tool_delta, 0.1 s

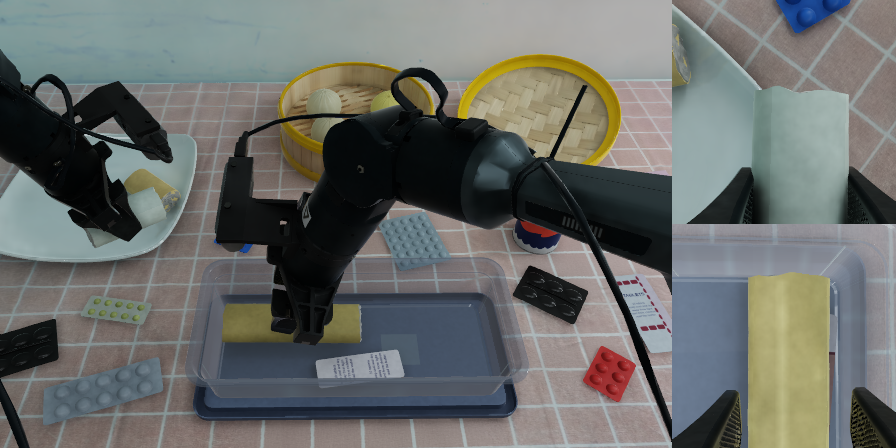R -49 451 325, -36 93 11, -1 -13 99, 45. L -225 423 413, 27 94 19, 60 -1 -80, 34. Camera 526, 0 73 69, 100 0 0

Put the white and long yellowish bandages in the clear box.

R479516459499498504503 L516538504495501513466
